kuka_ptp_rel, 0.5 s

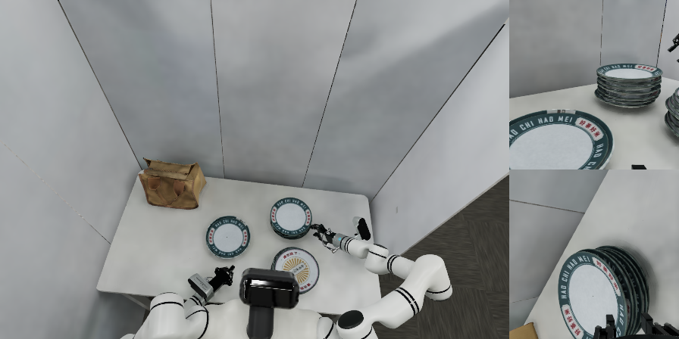R joints 46 50 -171 -94 -134 6 309, 417 -209 159, 51 48 -71, -52 -48 -70, 35. L joints 23 -104 137 70 1 36 -11, 259 126 66, 76 -55 -34, -58 -81 0, 0. Camera -94 24 1387, 54 3 -84, 8 -100 2

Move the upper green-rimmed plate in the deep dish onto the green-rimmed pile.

R: PTP_REL {A1 -1.30, A2 0.20, A3 1.74, A4 -0.24, A5 -5.75, A6 -1.08, A7 4.29}
R: GRIP(35.9)
